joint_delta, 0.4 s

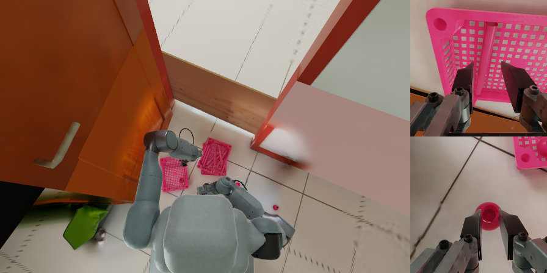R joints -63 62 -20 99 -30 -26 -57, 196 35 88, -8 48 -87, 99 17 0, 18. L joints -22 -90 131 -75 -101 39 -1, 400 190 74, -1 32 -95, -96 -26 -8, 28. Camera 72 -5 1491, 36 2 -93, 5 -100 0

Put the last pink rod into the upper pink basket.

R500500500501500500500485 L508497510480541494478501
